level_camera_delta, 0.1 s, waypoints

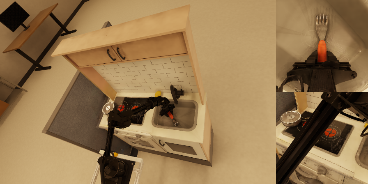R -182 824 443, 1 100 -1, -91 0 -42, 23. Camera 844, -35 73 59, 90 43 0

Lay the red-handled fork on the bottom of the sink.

R499509501500500500496
